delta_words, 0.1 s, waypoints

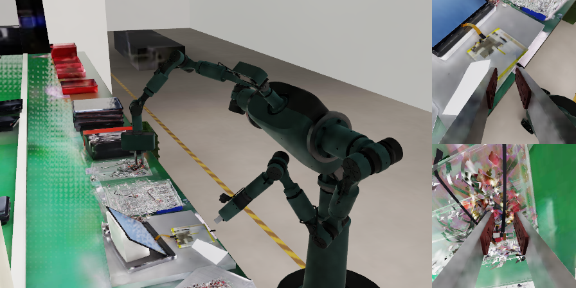R -364 841 2053, 0 100 0, 100 0 -3, 22. L 14 768 1380, -59 74 32, 48 0 88, 20. Base. Camera 875, 0 34 94, 100 0 0

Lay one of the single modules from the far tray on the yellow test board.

R down 4 near 2 open 1 L right 0 tipright 1 open 1 B500500500
